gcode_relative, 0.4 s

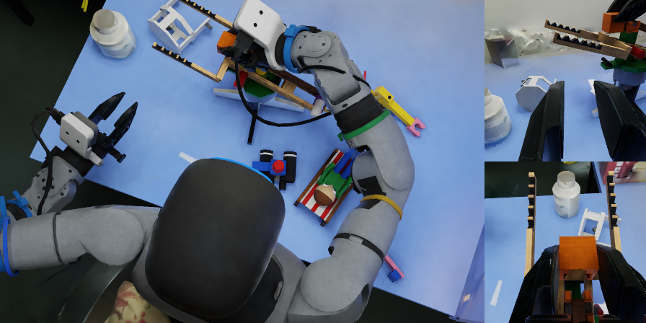R 321 120 216, 4 86 -51, 100 -5 0, 27. L 178 237 191, 96 -28 -2, -28 -96 0, 23. Camera -14 -32 1008, 20 8 -98, 36 -93 0

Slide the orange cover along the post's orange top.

T1 G91 G1 X-0.7 Y-5.3 Z1.4 A0.2 B-0.6 C0.3 S0.0
T2 G91 G1 X0.0 Y0.0 Z0.0 A0.0 B0.0 C0.0 S22.3
